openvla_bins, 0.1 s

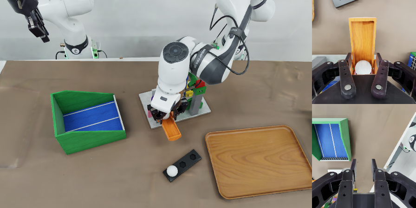R -378 -233 836, 11 54 84, -32 -78 54, 29. L 44 57 933, -2 58 82, -95 25 -20, 53. Camera 896, 2 -58 -82

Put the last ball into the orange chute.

128 128 128 128 128 128 83 129 126 119 126 129 128 154
